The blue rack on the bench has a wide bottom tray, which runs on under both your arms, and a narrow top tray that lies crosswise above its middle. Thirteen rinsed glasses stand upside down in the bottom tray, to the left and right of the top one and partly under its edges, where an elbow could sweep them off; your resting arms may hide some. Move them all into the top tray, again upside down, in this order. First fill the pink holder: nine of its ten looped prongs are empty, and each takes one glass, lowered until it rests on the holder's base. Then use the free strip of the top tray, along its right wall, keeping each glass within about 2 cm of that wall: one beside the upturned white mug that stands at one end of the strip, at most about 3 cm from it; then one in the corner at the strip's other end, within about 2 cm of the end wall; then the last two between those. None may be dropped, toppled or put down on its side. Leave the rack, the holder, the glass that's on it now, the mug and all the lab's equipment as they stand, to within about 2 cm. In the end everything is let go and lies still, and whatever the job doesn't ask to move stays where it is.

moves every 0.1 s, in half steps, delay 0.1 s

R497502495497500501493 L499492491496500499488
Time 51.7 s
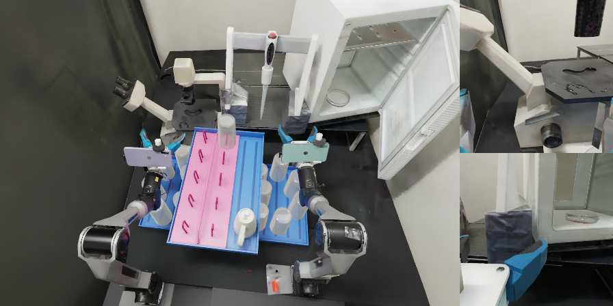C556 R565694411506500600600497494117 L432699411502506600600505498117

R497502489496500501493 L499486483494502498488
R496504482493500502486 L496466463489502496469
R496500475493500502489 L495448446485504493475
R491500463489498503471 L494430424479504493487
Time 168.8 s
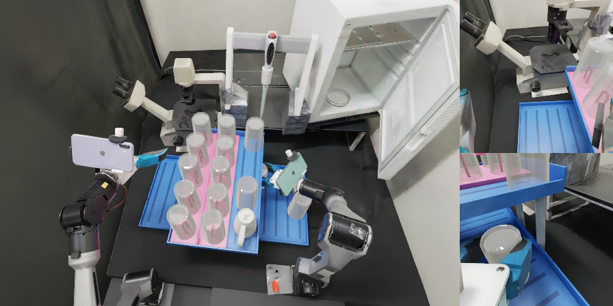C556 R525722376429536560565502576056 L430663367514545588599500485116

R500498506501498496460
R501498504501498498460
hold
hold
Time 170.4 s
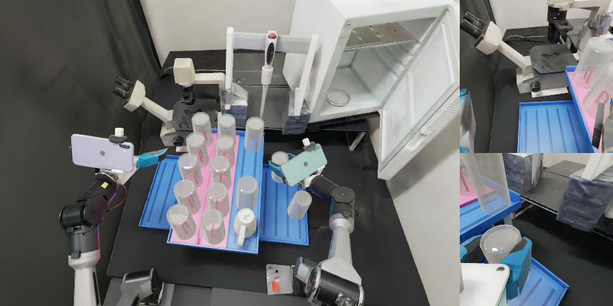C556 R545698377464546582590493543056 L430663367514545588599500485116

R491326495523530508490
R479318493528524505490
R465344497525514506490
R456366498523508512490
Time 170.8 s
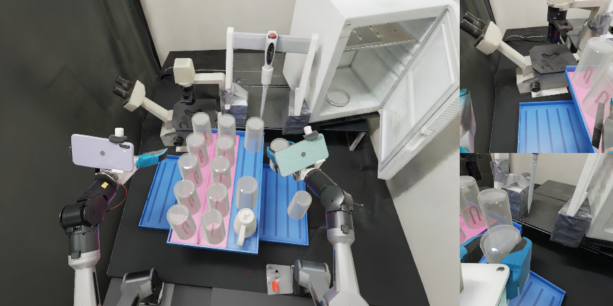C556 R538675375472539588594491534056 L430663367514545588599500485116

R442406504516502514490
R428428508511496516490
R437452513508496515490
R451470515504496512490
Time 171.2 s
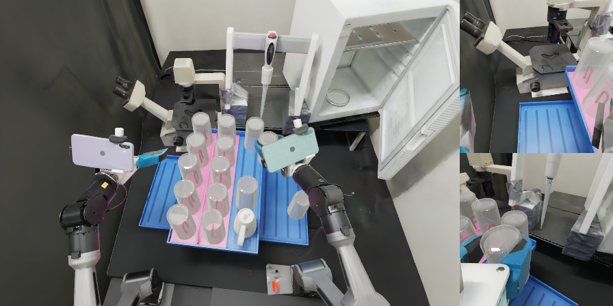C556 R526669374467537587593496537056 L430663367514545588599500485116

R474470515508500507490
R489462513513502506490
R500452513515504507490
R504450512515502505490
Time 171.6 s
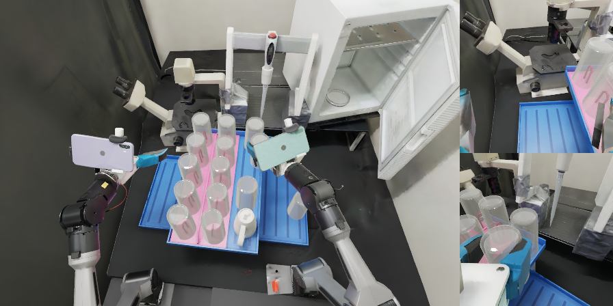C556 R523671375467540585593497538056 L430663367514545588599500485116

R503450511515502507490
R501452511515502505490
R505458510513504504490
R504468508509502503490
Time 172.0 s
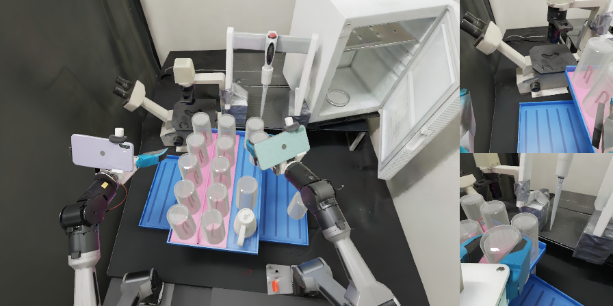C556 R523667376466536587593498537056 L430663367514545588599500485116

R503482503506502502490
R501492498
hold
hold
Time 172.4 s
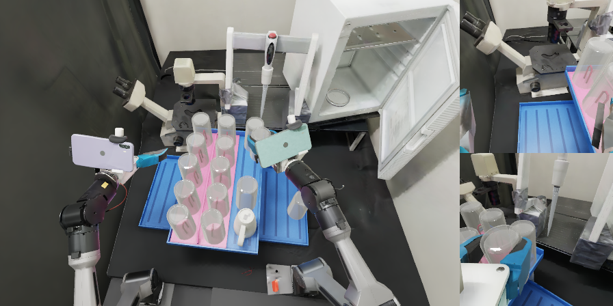C556 R523665377467534588593498536056 L430663367514545588599500485116

hold
hold
hold
hold
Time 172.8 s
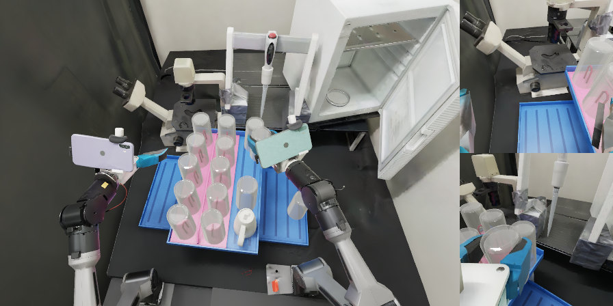C556 R523665377467533588593498536056 L430663367514545588599500485116

hold
R489512501497498501490
R480518502495496503490
R465532503492492504490
R453546508488490504490
R455560508488492504490
